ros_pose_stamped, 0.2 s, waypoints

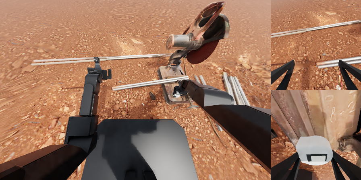R 559 -396 132, -13 3 -99, -20 -98 -1, 63. L 617 267 403, 86 8 -51, 2 -99 -13, 100. Base. Camera 217 24 822, 49 0 -87, 1 -100 0
right_pose: {position: {x: 0.5595, y: -0.3962, z: 0.1323}, orientation: {x: -0.993, y: 0.101, z: 0.066, w: 0.011}}
right_gripper: {position: 0.0634}
left_pose: {position: {x: 0.6172, y: 0.2675, z: 0.4031}, orientation: {x: -0.869, y: 0.024, z: -0.491, w: 0.061}}
left_gripper: {position: 0.0996}
base: {forward: 0.0000, left: 0.0000, turn_left: 0.000}

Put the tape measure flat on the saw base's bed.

right_pose: {position: {x: 0.5452, y: -0.3933, z: 0.1190}, orientation: {x: -0.991, y: 0.099, z: 0.084, w: 0.012}}
right_gripper: {position: 0.0220}
left_pose: {position: {x: 0.6162, y: 0.2674, z: 0.4007}, orientation: {x: -0.870, y: 0.024, z: -0.489, w: 0.061}}
left_gripper: {position: 0.0993}
base: {forward: 0.0000, left: -0.0001, turn_left: 0.000}
